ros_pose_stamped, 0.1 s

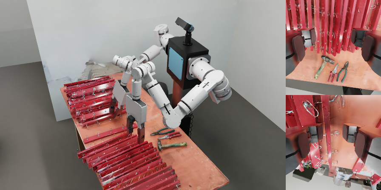R 553 -63 54, 29 -12 -95, -12 98 -16, 61. L 512 351 174, 4 3 -100, 26 -97 -2, 102. Camera 871 1474 1298, -28 -78 -56, -94 34 0
right_pose: {position: {x: 0.5528, y: -0.0629, z: 0.0543}, orientation: {x: -0.071, y: 0.985, z: -0.070, w: 0.140}}
right_gripper: {position: 0.0612}
left_pose: {position: {x: 0.5121, y: 0.3508, z: 0.1739}, orientation: {x: -0.991, y: -0.131, z: -0.024, w: 0.014}}
left_gripper: {position: 0.1016}

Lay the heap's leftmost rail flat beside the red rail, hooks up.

right_pose: {position: {x: 0.5526, y: -0.0629, z: 0.0493}, orientation: {x: -0.070, y: 0.985, z: -0.069, w: 0.141}}
right_gripper: {position: 0.0601}
left_pose: {position: {x: 0.5110, y: 0.3488, z: 0.1732}, orientation: {x: -0.991, y: -0.130, z: -0.025, w: 0.015}}
left_gripper: {position: 0.1012}
